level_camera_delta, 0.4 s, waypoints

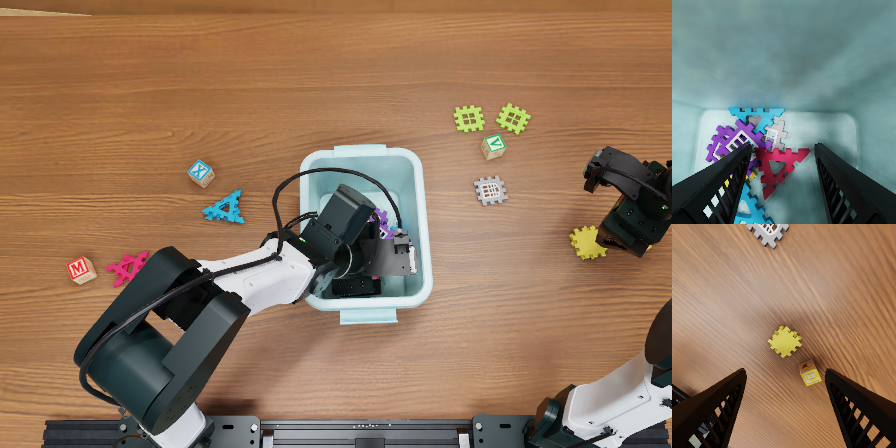R 407 791 293, -10 99 6, 63 2 78, 78. L 55 870 253, 51 83 21, 6 21 -98, 63. Camera 896, -1 94 34, 100 1 0

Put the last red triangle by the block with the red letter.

R500500500500500500501 L500502500500501500499
